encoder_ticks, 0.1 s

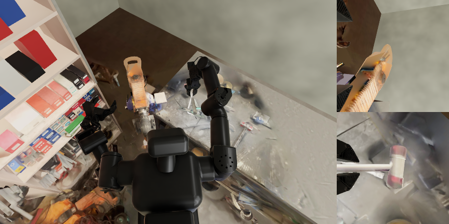R joints -91 -9 63 -15 -107 87 -46, 585 -203 73, 7 -5 -100, 4 -100 6, 20. L joints -3 8 30 -147 -8 68 -54, 483 334 216, 93 -27 -26, -28 -96 -1, 103. Camera -160 1 1185, 48 -3 -88, -5 -100 0
1007,1944,2762,1872,831,3038,1527,20,2009,2134,2388,380,1952,2819,1433,103

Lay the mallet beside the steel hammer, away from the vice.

1023,1960,2598,1888,948,3057,1521,0,2009,2134,2388,380,1952,2819,1433,103
